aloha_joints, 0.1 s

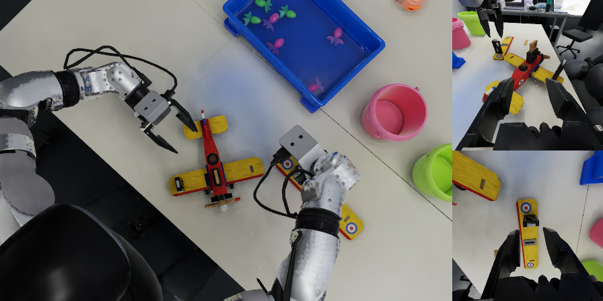R joints -88 -43 88 37 28 26 61, 349 -145 81, 1 17 -98, 99 -11 -1, 40. L joints -45 62 -69 17 -52 -30 -56, 234 76 96, -3 -94 -34, -100 2 1, 49. Camera 192 -68 905, 10 8 -99, 65 -76 0
[-0.793, 1.085, -1.199, 0.301, -0.913, -0.523, -0.976, 0.59, -1.540, -0.751, 1.533, 0.654, 0.491, 0.457, 1.073, 0.48]

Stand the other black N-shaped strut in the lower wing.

[-0.793, 1.084, -1.199, 0.301, -0.913, -0.523, -0.976, 0.60, -1.528, -0.727, 1.535, 0.690, 0.486, 0.442, 1.068, 0.49]
